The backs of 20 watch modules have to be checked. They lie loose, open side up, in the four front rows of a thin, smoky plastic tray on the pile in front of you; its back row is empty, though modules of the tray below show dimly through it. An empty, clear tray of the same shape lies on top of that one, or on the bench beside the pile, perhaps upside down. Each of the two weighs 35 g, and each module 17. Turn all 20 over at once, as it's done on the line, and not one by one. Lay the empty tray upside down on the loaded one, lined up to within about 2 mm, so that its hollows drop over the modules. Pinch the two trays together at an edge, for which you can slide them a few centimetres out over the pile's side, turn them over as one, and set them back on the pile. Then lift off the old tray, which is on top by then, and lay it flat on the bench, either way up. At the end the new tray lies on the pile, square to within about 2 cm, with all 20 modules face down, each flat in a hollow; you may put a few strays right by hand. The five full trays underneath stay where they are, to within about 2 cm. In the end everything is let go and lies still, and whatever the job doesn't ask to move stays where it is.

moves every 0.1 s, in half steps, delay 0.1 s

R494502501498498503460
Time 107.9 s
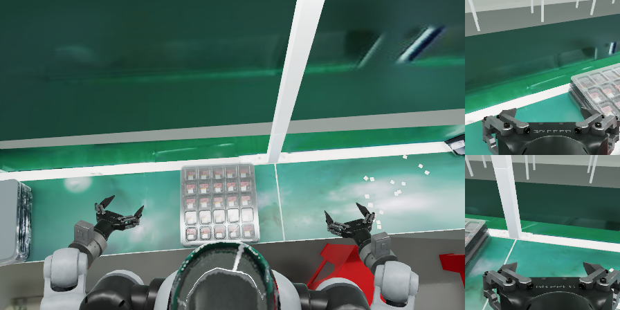C567 R583773324478558579597503526102e575733177 L417775325527560575595498468102e409724180

R489506502495498506460
R477512508489494512460
R466516509484492518460e574494525
R458518513482490521460e607478534
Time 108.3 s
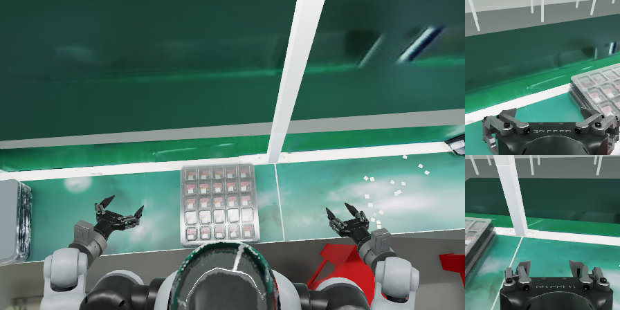C567 R578775326470560574595513528050e584732181 L417775325527560575595498468102e409724180

R451528509475488524461
R448530509474486525477
R451534506473484523489
R454534505473486523500e618438586
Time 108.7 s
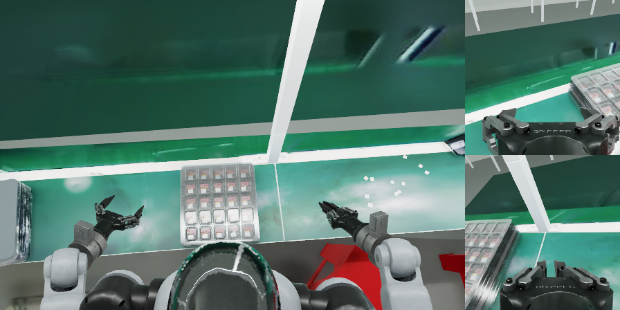C567 R567779328452564560588537532012e608723192 L417775325527560575595498468102e409724180

R454532508475488524500e601450592
R456532509475488524500
R454532511475488524500
R453528513476488525500e562474608
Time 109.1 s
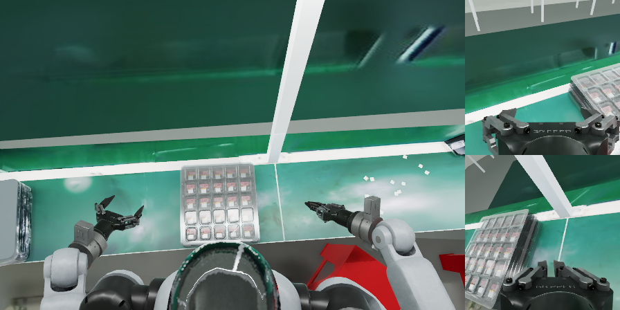C567 R558784329437563546578555530011e624716208 L417775325527560575595498468102e409724180

R455528514476486525500e552474611
R457532511475486524500
R458530513475488524500
R454526515476490525500e519498609
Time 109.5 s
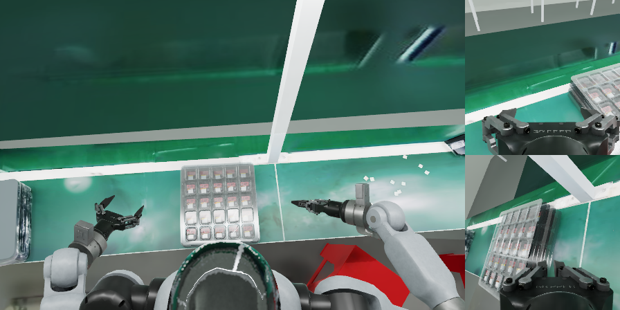C567 R545789331420554527560576524011e633715231 L417775325527560575595498468102e409724180

R458528516476488522500e514494615
R459530515476488522500
R457528518476488525500
R474520511485492514500
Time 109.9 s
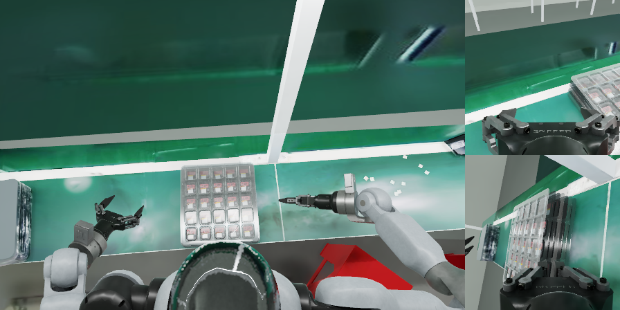C567 R537793333411543513545588516011e635715249 L417775325527560575595498468102e409724180

R482520511487494510500
R473514510486494515500
R468520509485492514500
R482512507491496508500e489496554
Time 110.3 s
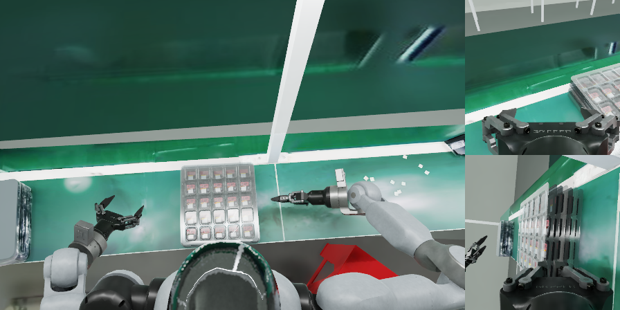C567 R530797335405532503533594507011e632717264 L417775325527560575595498468102e409724180

R490512507494496505500
R488512503492496507500
R484508505492496507500
R488508503492496507500
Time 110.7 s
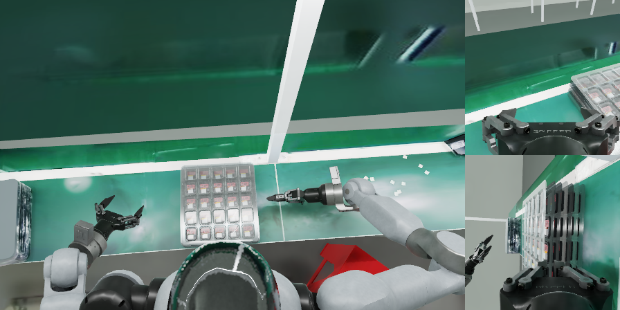C567 R527798336404528500528596503011e629719272 L417775325527560575595498468102e409724180

R489506504495498506500
R492508504
R490506503496498505500e491492533
R489504502494496505500e486490542
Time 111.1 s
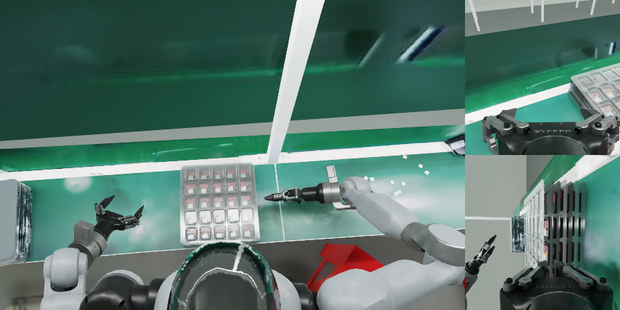C567 R525799336403523498523597501011e627719277 L417775325527560575595498468102e409724180

R492508501496496502500
R498504503
hold
hold
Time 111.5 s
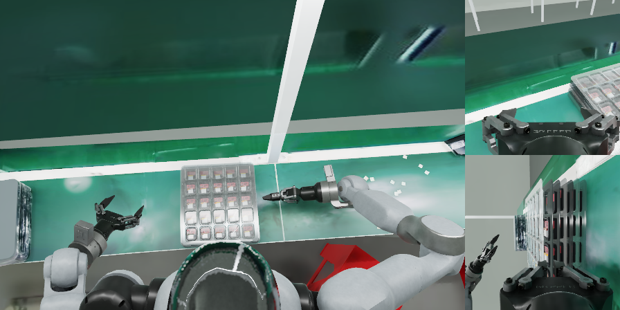C567 R525800337403522496522597499011e625719281 L417775325527560575595498468102e409724180

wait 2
R494502498500498507500
R491502498498498516500
R490510497498498523500
R491514498498496526500e454536545
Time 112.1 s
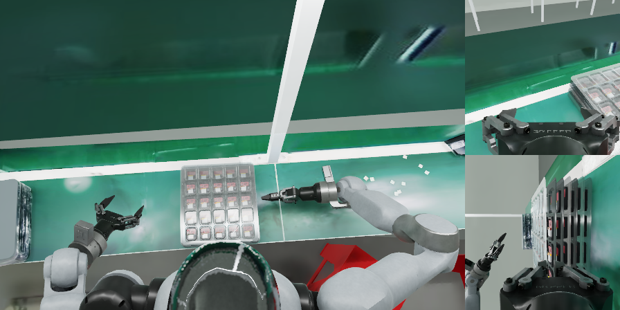C567 R523799336401511495511599499011e622723284 L417775325527560575595498468102e409724180

R488516499497496520500e453532547
R490516500498496516500
R489508502500500510500
R486510499
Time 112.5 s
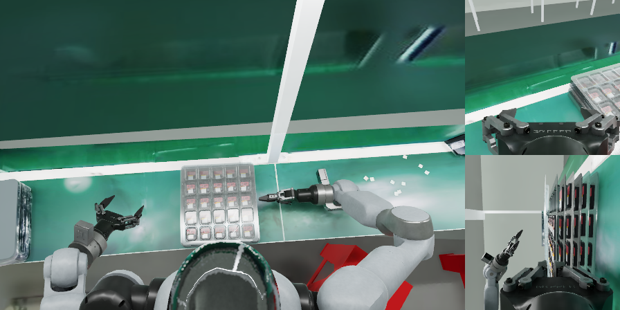C567 R520801336400498492498600498011e615728290 L417775325527560575595498468102e409724180

R486502499
R483496500e495490516
R484498501e494488518
R487500498
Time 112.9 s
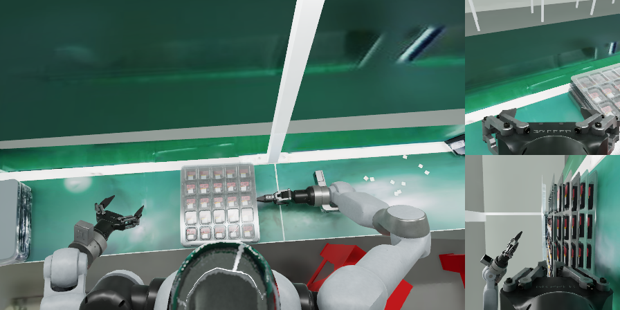C567 R517801336400498493498600498011e613729291 L417775325527560575595498468102e409724180

R493500500500498500489
R497498500500500500489
R499498502500500500495
hold
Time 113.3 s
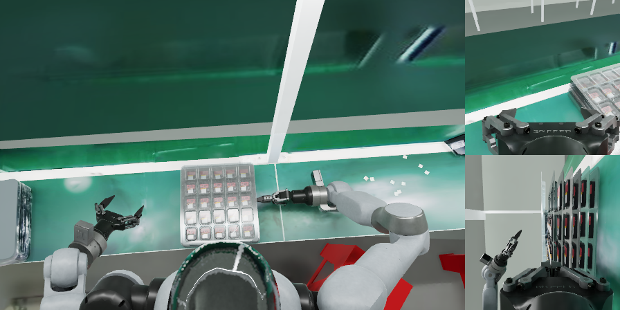C567 R516801335400498492498600498002e613728292 L417775325527560575595498468102e409724180

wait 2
R502488501
R502478501
R502470501
R499468502
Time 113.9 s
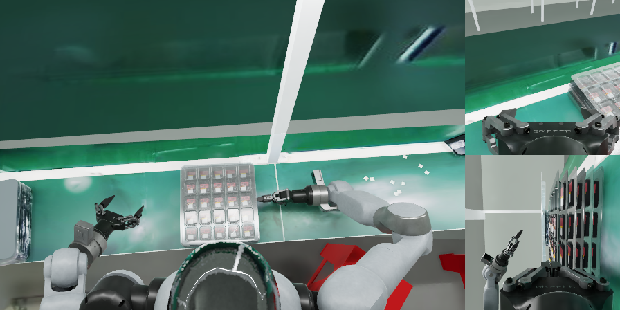C567 R516799335400498492498600498002e614727292 L417775325527560575595498468102e409724180

R499478502e510478507
R499490502e503486510
hold
hold
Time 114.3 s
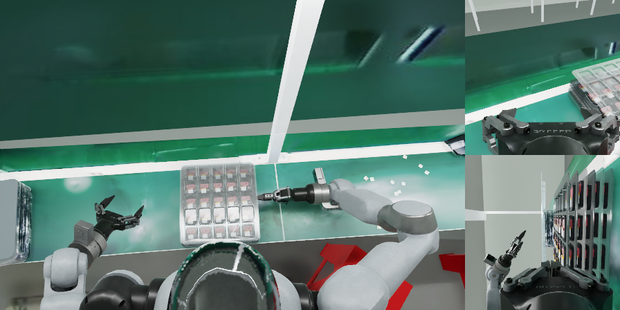C567 R517796336400498493498600498002e616723292 L417775325527560575595498468102e409724180

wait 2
R500486500500502497499
R501474498500506497499
R508450496501512496499 Le477476498
R509432492499514494499 Le471470499
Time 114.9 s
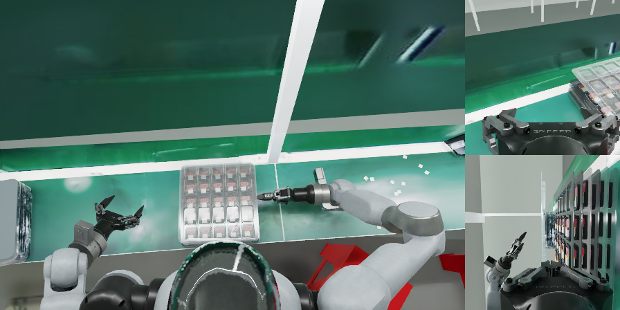C567 R517792335400501497501600498002e621719289 L417774326527559576595498468102e409723180

R506438492500510497499 L502504497
R503436492501510496499e541444465
R506432492500514493499e545436453 Le480478500
R510420490499516494499 Le474472501
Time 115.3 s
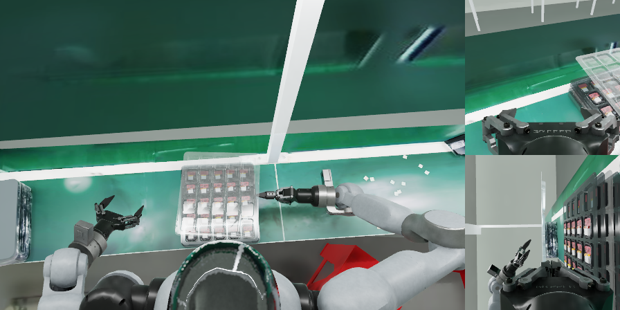C567 R518779335400506506506600497002e629709281 L417774325527559576595498468102e405720180

R504448488500510497499
R503448490504508495499 L502502497498500499500
R508438493506512492499 L502502497498500496500
R509418494510516493499 L504502495496500495500e472474504
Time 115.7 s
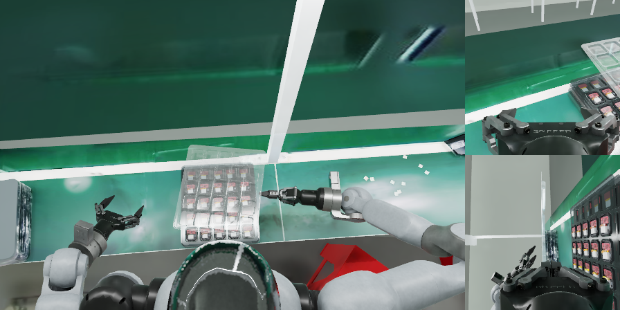C567 R520768333402510515510599498002e636700270 L418775325528560575595497468102e402716180

R503446492505510496499 Le466466505
R503446492511508496499 L503508492492498494460
R508438493516510489499 L508512489486498485460
R506440495514510491499 L506508492490498487460e469476512
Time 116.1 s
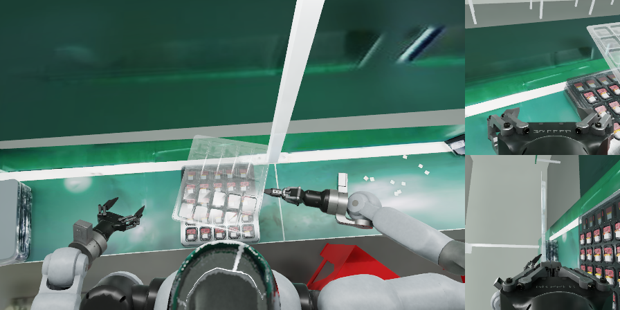C567 R522757332404514523516599504002e639693259 L419776323531562572594488469073e397712181

R501454496520504493499 L507510488486498485460e459464515
R504468495530500490499 L515518476478496476466
R503478500545496486499 L514520475475496474478
R502490501556492485499 L514518478476496472492e456474525
